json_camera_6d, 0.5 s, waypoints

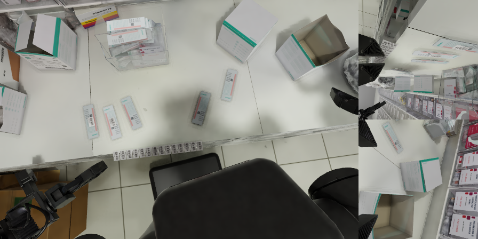R 434 -114 525, -47 -55 69, 81 -57 10, 103. L -251 152 630, 75 -55 37, 20 -34 -92, 11. Camera 695, 0 -19 -98
{"right": {"position": [0.434, -0.114, 0.525], "rotation": [-0.341, -0.606, -0.718, 0.815, -0.572, 0.095], "gripper": 0.103}, "left": {"position": [-0.251, 0.152, 0.630], "rotation": [-0.628, -0.765, 0.143, 0.202, -0.338, -0.919], "gripper": 0.011}}

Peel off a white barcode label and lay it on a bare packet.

{"right": {"position": [0.434, -0.114, 0.525], "rotation": [-0.341, -0.606, -0.718, 0.815, -0.572, 0.095], "gripper": 0.103}, "left": {"position": [-0.249, 0.153, 0.642], "rotation": [-0.627, -0.766, 0.142, 0.202, -0.336, -0.920], "gripper": 0.031}}
